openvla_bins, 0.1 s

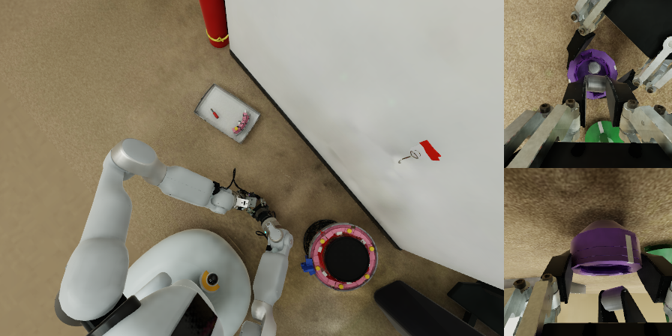R -9 152 1236, -43 -52 73, -80 60 -4, 58. L -12 157 1192, 35 13 93, -17 98 -7, 22. Camera 1267, 0 -6 -100

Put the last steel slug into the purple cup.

128 128 128 128 128 128 118 128 128 128 128 128 128 0
